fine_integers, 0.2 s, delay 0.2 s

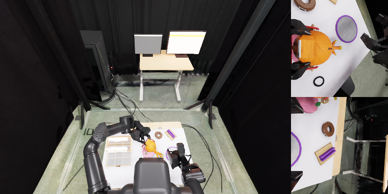R 364 -237 151, 82 8 -57, 12 -99 3, 105. L 416 -16 152, -39 -50 -77, -79 61 0, 56. Camera -42 38 1211, 68 -4 -73, -3 -100 2
36395,-23660,15138,-27482,-1788,-14443,10460,41553,-1586,15198,11022,-22343,3942,5575

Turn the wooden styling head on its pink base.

36395,-23660,15138,-27482,-1788,-14443,10460,40138,-1638,15397,14249,-20831,5168,4216
